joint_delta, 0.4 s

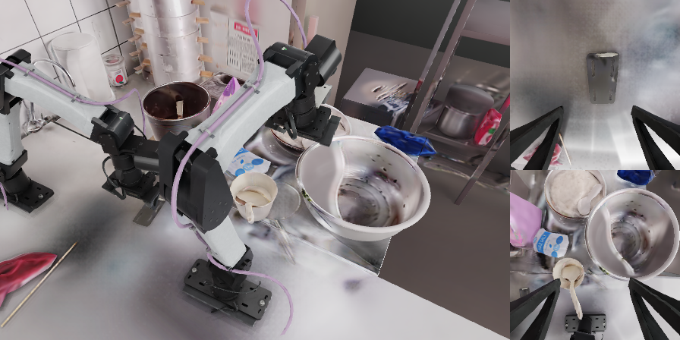R joints -14 75 90 -78 -5 -12, 280 -391 294, 45 -1 -89, -2 -100 1, 90. L joints -75 115 85 -61 0 -81, 95 -17 62, 0 2 -100, 10 -100 -2, 90. Camera -309 -545 783, 64 30 -71, 44 -90 2

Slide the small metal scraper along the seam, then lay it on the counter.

L481534490536502468486
